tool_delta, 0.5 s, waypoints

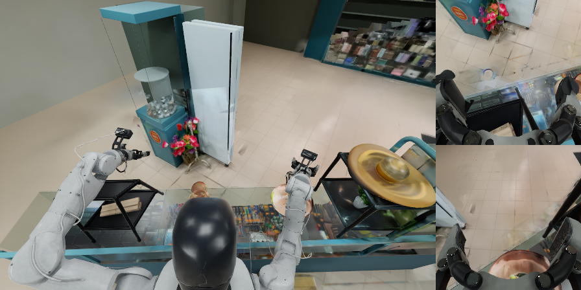R 481 773 622, 49 24 84, 86 4 -51, 120. L -413 673 621, 17 57 80, 98 1 -21, 120. Camera 1105, 0 71 70, 100 0 0

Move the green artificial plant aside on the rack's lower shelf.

R413661476439493522500
